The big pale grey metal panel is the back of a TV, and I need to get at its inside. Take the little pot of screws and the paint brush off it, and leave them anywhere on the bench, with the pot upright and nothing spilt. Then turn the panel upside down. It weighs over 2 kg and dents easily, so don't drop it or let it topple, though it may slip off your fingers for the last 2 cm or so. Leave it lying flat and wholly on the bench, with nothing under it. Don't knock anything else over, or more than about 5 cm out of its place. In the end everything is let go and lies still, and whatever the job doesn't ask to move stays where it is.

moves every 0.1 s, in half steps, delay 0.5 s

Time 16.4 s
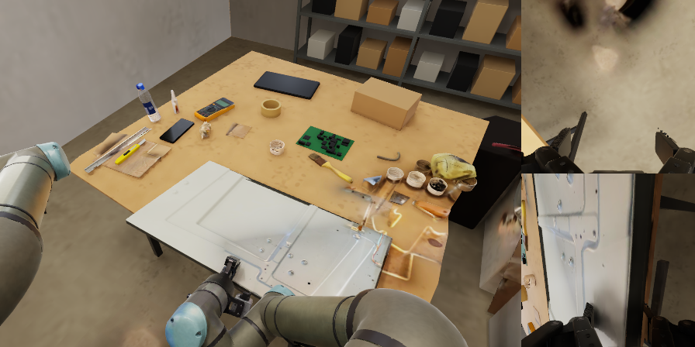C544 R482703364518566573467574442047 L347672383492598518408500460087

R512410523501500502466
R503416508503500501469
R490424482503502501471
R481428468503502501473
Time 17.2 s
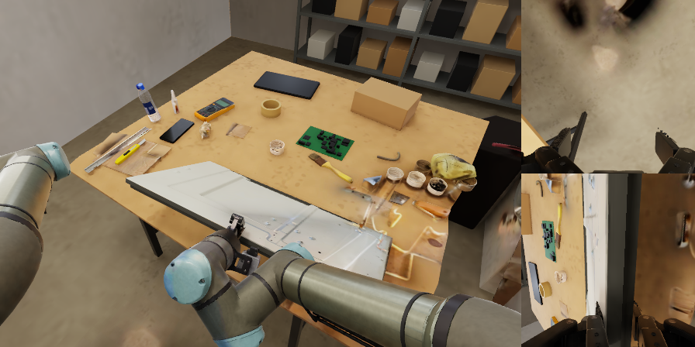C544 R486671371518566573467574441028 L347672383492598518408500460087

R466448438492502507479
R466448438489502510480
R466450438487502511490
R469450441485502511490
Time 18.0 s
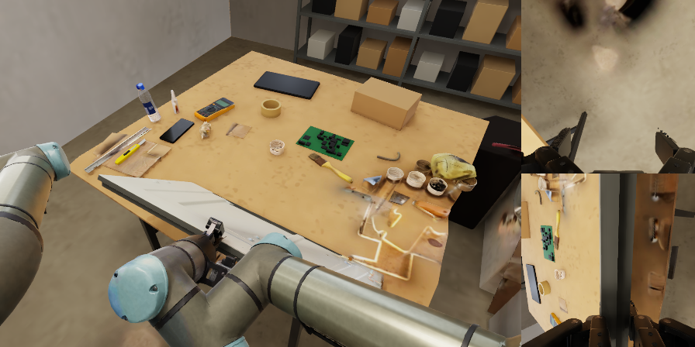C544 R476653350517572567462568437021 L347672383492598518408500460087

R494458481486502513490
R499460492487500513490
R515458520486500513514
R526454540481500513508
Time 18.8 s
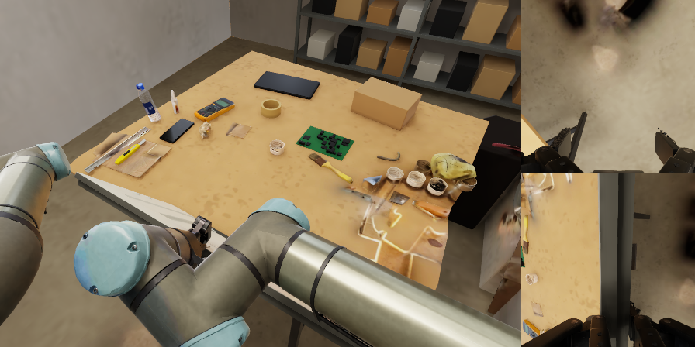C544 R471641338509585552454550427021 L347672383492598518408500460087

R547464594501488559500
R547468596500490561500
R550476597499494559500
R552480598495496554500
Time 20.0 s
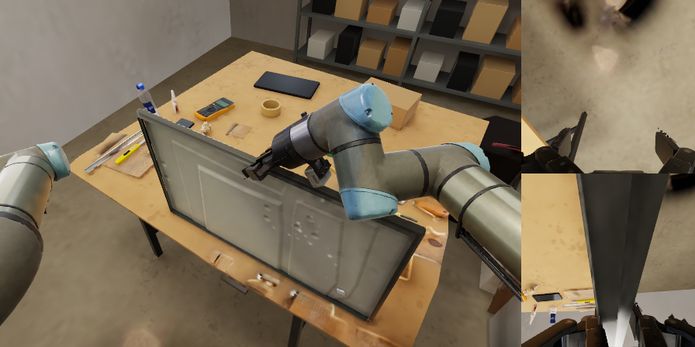C544 R496625383438572532447492416030 L347672383492598518408500460087

hold
R508500518
R517498537502498499500
R534504564493498504500
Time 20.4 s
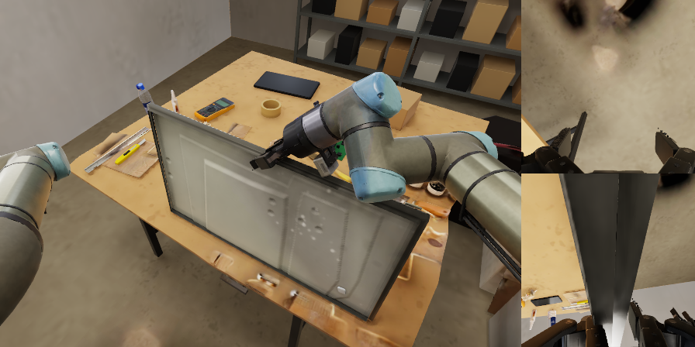C544 R498625387437572530447488416030 L347672383492598518408500460087

R545508576483498512500
R555518589474500517500
R558522590472500518500
R558530590472500516500
R558534590472500518500
R552538584472500518508
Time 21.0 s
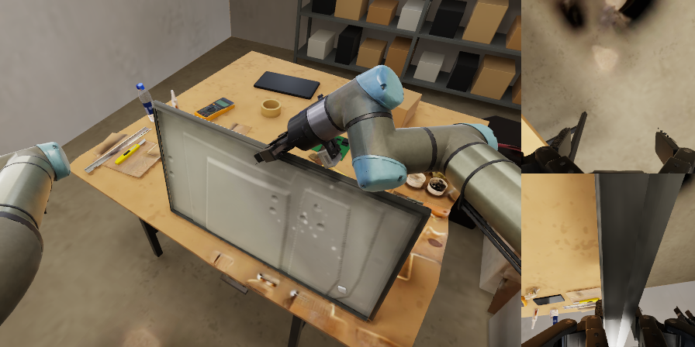C544 R503626397435571526448483416030 L347672383492598518408500460087

R550540580472500518508
R546544575472500518516
R546548575472500518509
R541554571472500518516
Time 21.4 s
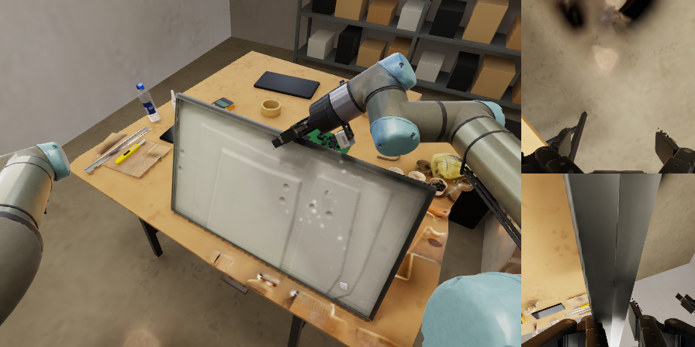C544 R512630411428568515451465420030 L347672383492598518408500460087

R540556569472500516508
R536560562479500513516
R533562561486500509507
R531566553495500504508
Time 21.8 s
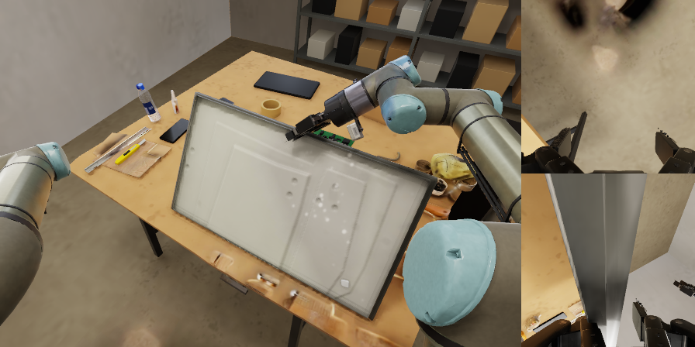C544 R522639427420560502456444430046 L347672383492598518408500460087

R529570549
R527574542
R524576538
R522580533
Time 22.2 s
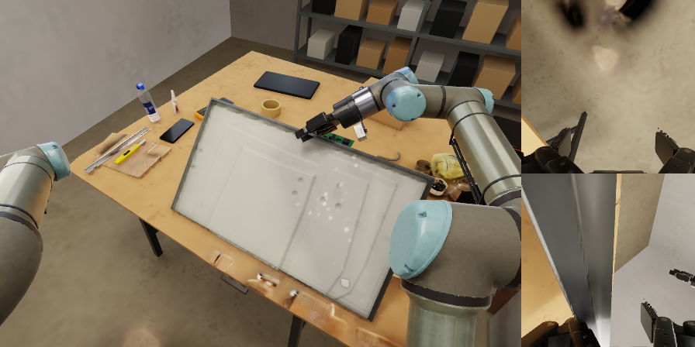C544 R528650439415552494462431438062 L347672383492598518408500460088

R518582530
R517584524
R514584523
R512586517
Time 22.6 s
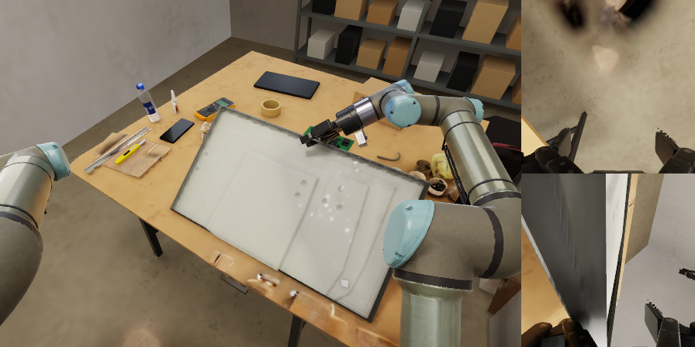C544 R533662446415552494462430439063 L347672383492598518408500460088

R511588515
R508590512
R508594512
R508588510
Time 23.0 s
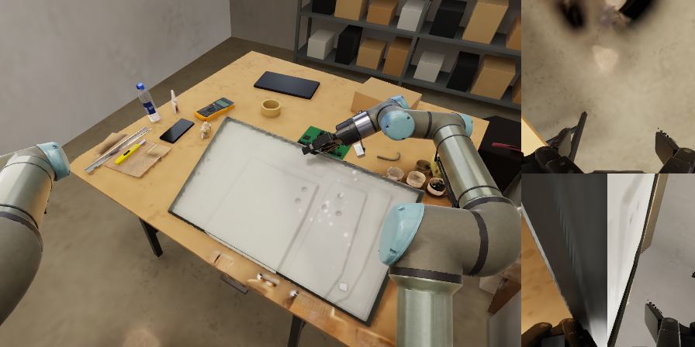C544 R536677451415552494462430439063 L347672383492598518408500460088

R507582508
R504566507
R504552505
R504536505
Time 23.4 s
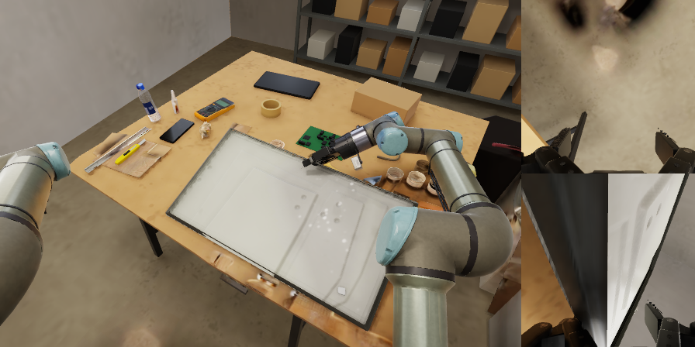C544 R538693454415552494462430439063 L347672383492598518408500460088

R504524505
R501512504
hold
hold
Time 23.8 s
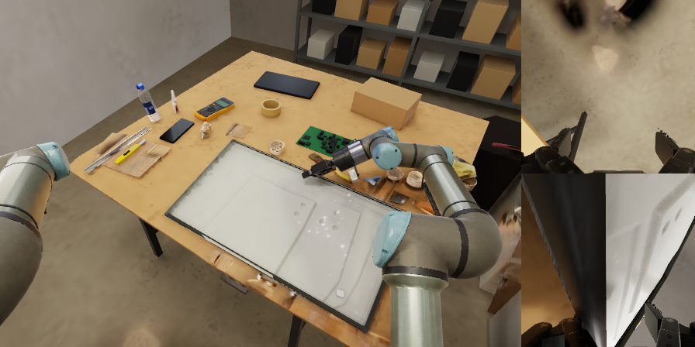C544 R538709455415552493462430439063 L347672383492598518408500460088

hold
hold
hold
hold
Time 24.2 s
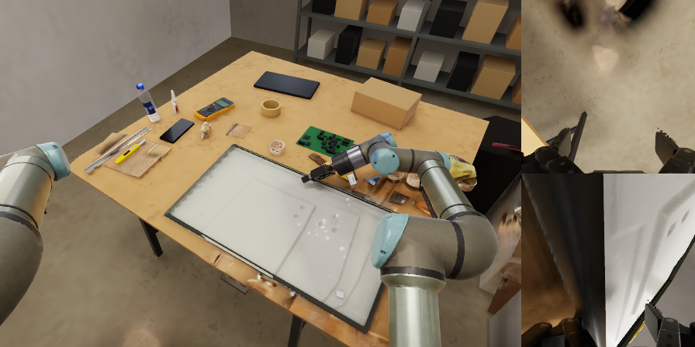C544 R539713456415552494462430439063 L347672383492598518408500460088

hold
R504498505501502502500
R508500510500504500500
R509500514500506500500
R511504513
R511504515500504500500
R511504515500504500500
R513502519500508500500
R516500522500510500500
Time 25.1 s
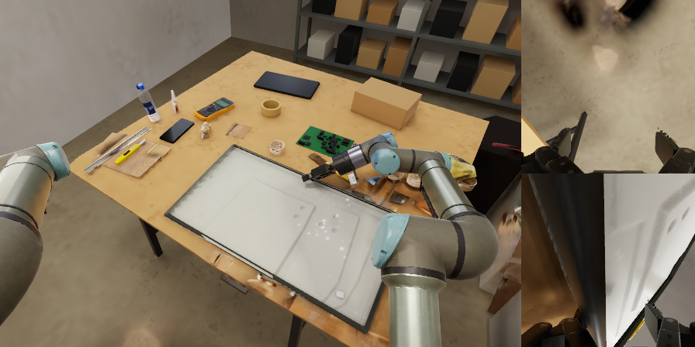C544 R539712457415552495461430440063 L347672383492598518408500460088

R528484507500506500500
R537464490
R549440471
R556430464
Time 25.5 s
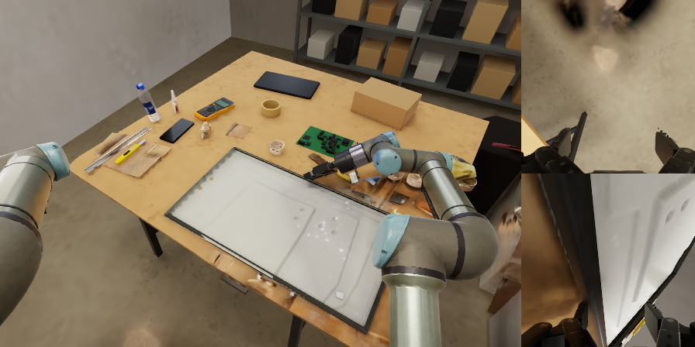C544 R541712460414552498460431440063 L347672383492598518408500460088

R554434465
R547442469
R528470482
R512488492
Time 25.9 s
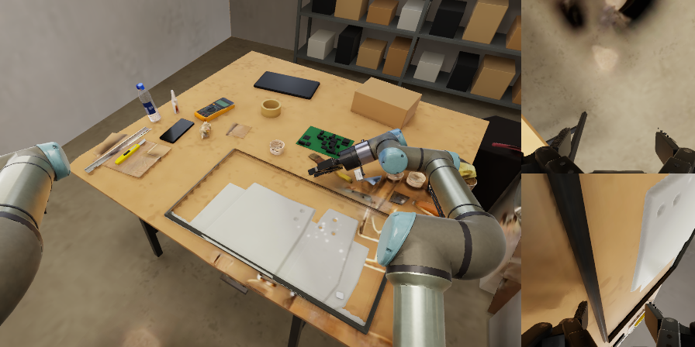C544 R546707461414551501458431441063 L347672383492598518408500460088

R501504497
R501506497
R501506497
R502504499
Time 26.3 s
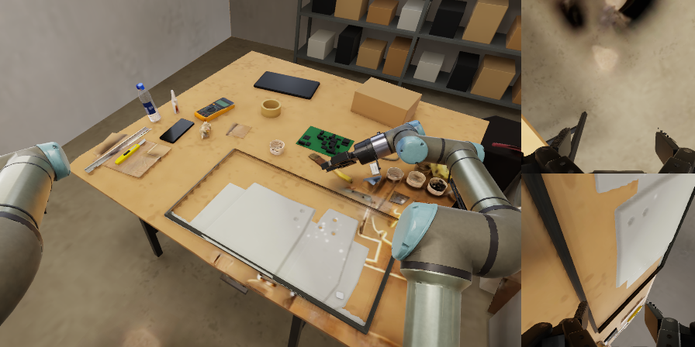C544 R555695455414551501458431441063 L347672383492598518408500460088

R501504497
hold
R500504500
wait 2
R499506498
R499506498
R499506498
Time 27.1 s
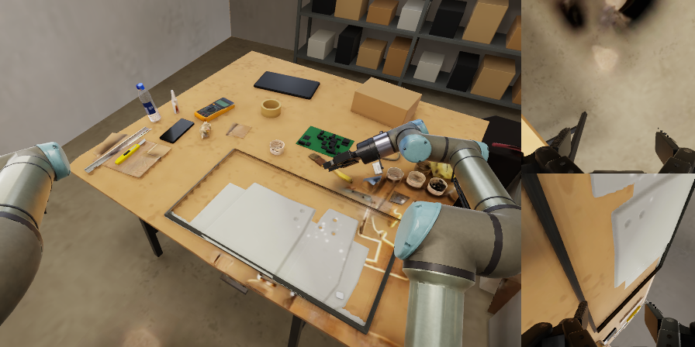C544 R555694454414551501458431442063 L347672383492598518408500460088

R499506498
R499506498
hold
hold
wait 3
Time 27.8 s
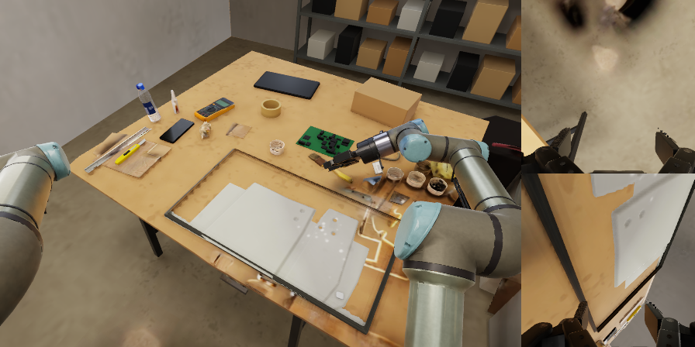C544 R555694455414552501458431441063 L347672383492598518408500460088

hold
hold
hold
hold
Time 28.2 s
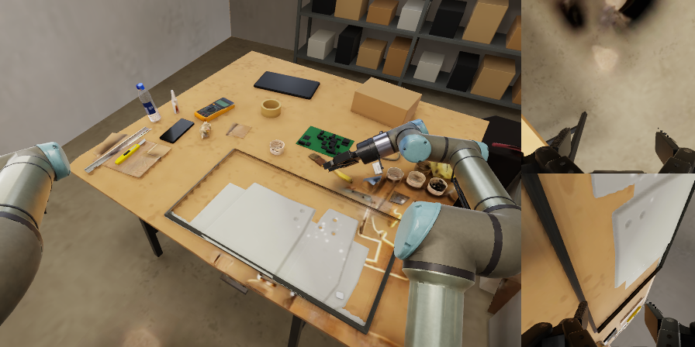C544 R555695454414552501458431442063 L347672383492598518408500460088

done
